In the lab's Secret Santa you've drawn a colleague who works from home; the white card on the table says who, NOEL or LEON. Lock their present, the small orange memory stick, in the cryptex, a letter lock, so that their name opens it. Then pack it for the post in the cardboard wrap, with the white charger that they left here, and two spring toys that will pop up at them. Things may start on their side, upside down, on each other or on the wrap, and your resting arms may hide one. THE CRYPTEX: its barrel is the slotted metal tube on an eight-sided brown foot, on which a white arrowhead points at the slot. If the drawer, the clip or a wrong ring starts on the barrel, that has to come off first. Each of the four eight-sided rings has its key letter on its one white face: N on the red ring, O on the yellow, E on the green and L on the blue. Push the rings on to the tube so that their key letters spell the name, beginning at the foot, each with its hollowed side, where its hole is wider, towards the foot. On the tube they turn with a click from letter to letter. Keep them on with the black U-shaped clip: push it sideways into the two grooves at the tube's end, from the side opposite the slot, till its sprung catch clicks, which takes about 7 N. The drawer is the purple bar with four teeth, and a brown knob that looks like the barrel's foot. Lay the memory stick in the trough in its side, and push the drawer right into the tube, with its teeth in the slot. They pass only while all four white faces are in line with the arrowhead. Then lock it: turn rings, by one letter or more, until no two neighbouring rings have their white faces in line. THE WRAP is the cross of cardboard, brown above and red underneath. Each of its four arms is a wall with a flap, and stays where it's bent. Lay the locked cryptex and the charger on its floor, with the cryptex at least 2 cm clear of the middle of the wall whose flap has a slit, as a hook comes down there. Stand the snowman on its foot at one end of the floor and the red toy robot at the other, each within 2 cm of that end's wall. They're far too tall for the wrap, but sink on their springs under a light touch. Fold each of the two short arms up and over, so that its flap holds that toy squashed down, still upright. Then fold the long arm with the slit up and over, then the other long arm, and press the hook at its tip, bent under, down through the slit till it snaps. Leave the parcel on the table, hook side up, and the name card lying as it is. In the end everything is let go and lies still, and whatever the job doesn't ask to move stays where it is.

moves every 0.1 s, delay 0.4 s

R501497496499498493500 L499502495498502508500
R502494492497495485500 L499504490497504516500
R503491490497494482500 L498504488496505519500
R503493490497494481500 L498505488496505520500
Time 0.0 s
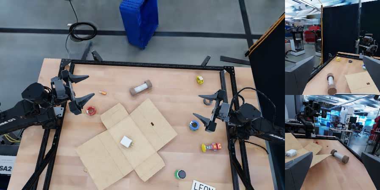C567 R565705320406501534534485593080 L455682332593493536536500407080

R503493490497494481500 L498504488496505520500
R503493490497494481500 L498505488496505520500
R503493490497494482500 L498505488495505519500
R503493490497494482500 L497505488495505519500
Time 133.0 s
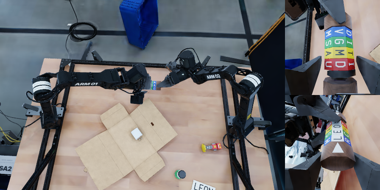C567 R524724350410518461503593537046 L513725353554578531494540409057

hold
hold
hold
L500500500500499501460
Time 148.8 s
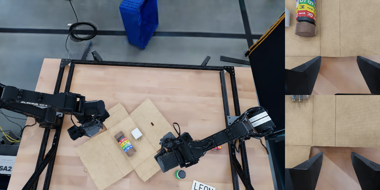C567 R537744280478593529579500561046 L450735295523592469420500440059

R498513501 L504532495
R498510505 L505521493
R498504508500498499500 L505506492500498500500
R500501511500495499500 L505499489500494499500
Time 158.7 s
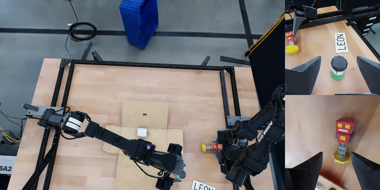C567 R592739280470588536512541410046 L551726250575559471464500407059

R507512501 L504512498
R502509501 L502507498
R498508502 L501502499
R498507502
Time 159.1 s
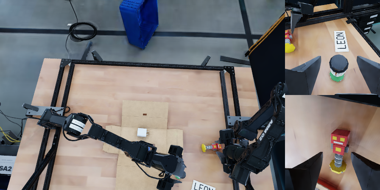C567 R596743280472590532512537408046 L553731249575559471464500407059

R498506502
R498505502
R499505502
R499505501
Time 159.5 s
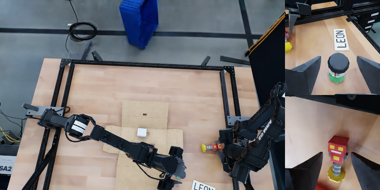C567 R596747280471591531512535407046 L553733248575559471463500407059

R498505502
R499502501
hold
hold
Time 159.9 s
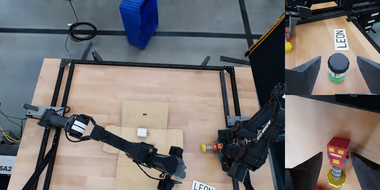C567 R596749281471591531512535407046 L553733248575559471464500407059

hold
hold
hold
R500501501500501499460 L500500501501500500460
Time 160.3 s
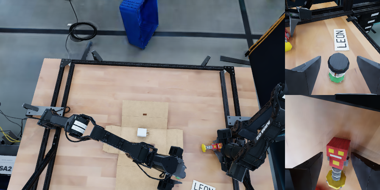C567 R596749281471591531512535407045 L553733248575559471464500407059

R500501501500501499460 L500499499500500500460
R500500500499500500467 L500500500500500500460
R500500500499500500467 L500499500500500500466
R500500500500500500467 L500500500500500500466
L500501500500500500466
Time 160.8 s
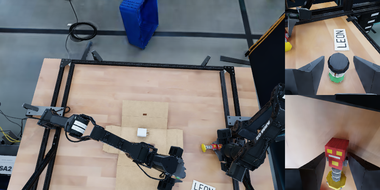C567 R596749282472591531511535407034 L553733248575559471464500407034

R496488498 L499477501
R493476495 L498453502500498500490
R481475497 L491456506
R471480501 L484471510500498500490
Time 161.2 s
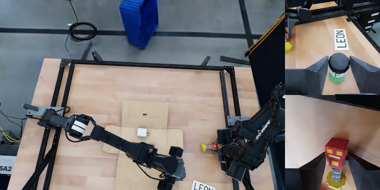C567 R596749282472591531511535407034 L553733248575559471464500407034

R467483502 L481486512
R470483502501500504490 L476492516500498500490
R473483502502501507490 L471496519
R474483503503501508490 L469501520500498500490
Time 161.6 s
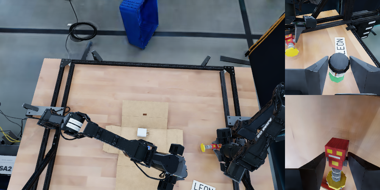C567 R589741281473591531511535407034 L550719250576559473465501406034

R482489502502500505490 L479500512
R483489502502500506490 L479499513
R480485503503501509490 L474500517500499500490
R477482504504501512490 L469501520
